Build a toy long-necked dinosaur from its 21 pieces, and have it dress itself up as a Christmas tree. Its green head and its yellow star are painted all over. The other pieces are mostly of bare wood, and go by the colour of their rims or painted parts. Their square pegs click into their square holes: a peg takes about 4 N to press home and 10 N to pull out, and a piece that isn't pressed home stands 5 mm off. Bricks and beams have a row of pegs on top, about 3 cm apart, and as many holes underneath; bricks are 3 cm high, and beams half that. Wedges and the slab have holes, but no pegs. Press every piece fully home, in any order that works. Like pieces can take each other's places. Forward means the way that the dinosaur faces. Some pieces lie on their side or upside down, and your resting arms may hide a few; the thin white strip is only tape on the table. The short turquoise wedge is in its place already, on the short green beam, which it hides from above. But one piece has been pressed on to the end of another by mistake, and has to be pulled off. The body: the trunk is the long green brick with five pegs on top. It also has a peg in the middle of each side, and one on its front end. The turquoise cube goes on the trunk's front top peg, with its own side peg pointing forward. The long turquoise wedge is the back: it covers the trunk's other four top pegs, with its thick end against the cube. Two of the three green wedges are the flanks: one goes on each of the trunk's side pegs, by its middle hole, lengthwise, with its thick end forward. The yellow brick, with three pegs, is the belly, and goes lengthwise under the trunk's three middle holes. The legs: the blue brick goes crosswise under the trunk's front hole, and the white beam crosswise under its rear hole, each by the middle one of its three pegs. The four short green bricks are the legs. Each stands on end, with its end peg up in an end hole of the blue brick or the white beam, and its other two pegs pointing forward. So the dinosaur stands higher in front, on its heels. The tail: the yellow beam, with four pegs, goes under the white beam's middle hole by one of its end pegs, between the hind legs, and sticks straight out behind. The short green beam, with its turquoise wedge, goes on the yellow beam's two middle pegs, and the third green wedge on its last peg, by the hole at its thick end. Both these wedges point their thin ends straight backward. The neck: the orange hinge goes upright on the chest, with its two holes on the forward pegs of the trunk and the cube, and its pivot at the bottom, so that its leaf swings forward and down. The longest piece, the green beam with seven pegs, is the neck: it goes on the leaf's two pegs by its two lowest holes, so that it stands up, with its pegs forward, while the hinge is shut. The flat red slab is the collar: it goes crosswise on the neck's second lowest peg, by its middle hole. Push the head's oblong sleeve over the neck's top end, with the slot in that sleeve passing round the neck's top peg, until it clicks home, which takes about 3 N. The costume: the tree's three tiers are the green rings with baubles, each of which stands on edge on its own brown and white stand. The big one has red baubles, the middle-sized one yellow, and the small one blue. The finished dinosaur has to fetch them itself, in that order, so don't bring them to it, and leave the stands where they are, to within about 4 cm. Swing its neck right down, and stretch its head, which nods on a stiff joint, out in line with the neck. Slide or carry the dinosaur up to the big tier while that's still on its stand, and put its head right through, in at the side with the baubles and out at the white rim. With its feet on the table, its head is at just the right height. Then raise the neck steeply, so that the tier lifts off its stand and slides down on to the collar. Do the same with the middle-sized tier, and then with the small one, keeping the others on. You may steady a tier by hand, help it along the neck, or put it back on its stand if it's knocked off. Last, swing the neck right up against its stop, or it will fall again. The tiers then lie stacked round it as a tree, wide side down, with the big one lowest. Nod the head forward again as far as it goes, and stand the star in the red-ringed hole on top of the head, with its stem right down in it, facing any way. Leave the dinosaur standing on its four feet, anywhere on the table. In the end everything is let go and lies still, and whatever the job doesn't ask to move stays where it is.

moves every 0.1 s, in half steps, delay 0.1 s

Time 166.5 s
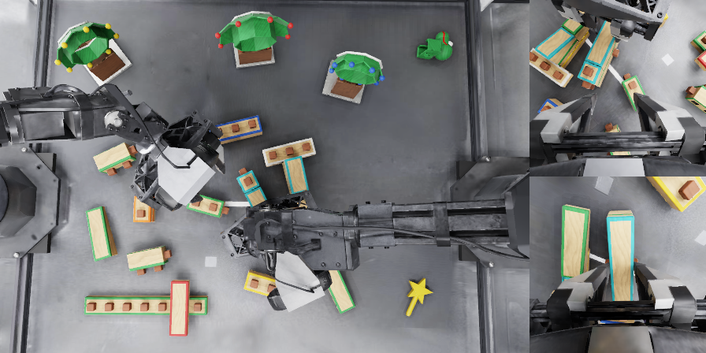C585 R507670244500600502411501454031 L480657261544583466436502423051

hold
R498496498
R496496501
hold
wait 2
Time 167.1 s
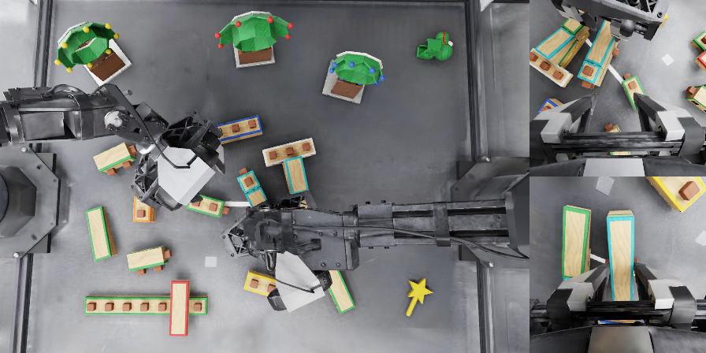C585 R506669244500600502411501454031 L480657261544583466436502423051

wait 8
R502484500 L471500496
R502466500 L441500494
R500450502 L419498493
R498454500 L436498498
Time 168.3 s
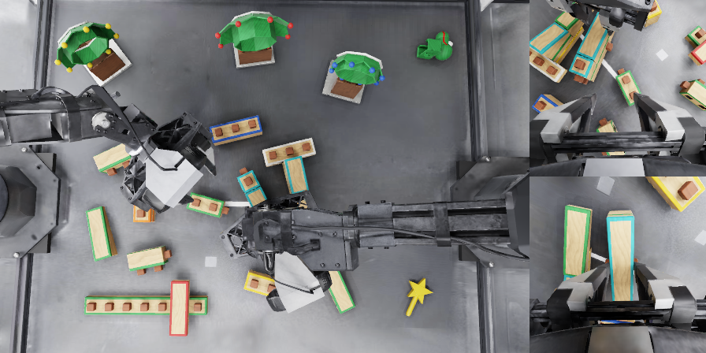C585 R507667244502600502411503454031 L473657260544583466436503423051

R497446495499494504490 L436494489500504498500
R499442486499490504490 L428490481500510498500
R498434480499486504490 L417486475499514496500
R498448482499490504490 L441492484500508498500
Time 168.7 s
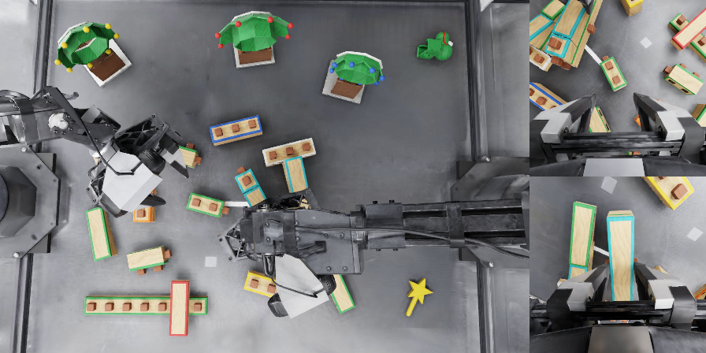C585 R507660243502600502413502451031 L462655258544582464432505427051

R499444467498480502490 L461490474499516496500
R501434457498470502490 L471486463501528494500
R501436457499472504490 L476488464501526494500
R506440452499468504490 L477514458500530490500
